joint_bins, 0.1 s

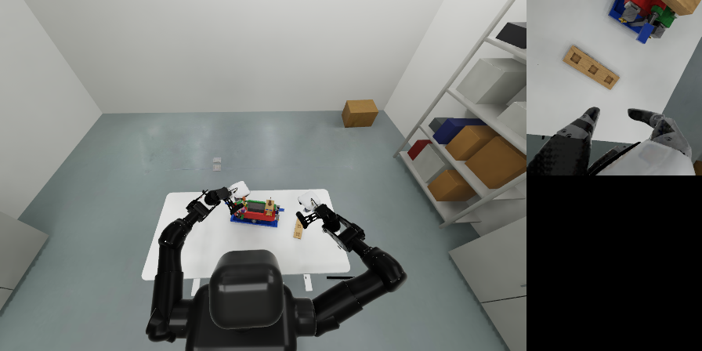R joints 113 -62 -29 100 -81 13 -7, 469 -277 242, 20 7 -98, 92 33 21, 29, tips -1 124 193, 0 172 211, -15 121 160, -37 126 155, -59 132 151. L joints -92 11 6 -41 102 -10 -23, 567 32 185, 16 -9 -98, 55 -82 16, 15, tips 6 110 200, 7 160 212, 18 115 159, 40 119 155, 62 123 151. Camera -51 -45 1141, 63 -3 -77, -3 -100 2

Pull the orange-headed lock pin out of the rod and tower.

128 128 128 128 128 128 128 90 128 128 128 128 128 128 128 128 128 128 128 128 128 128 128 128 128 128 128 128 128 128 0 128 128 128 128 128 128 128 128 128 128 128 128 128 128 128
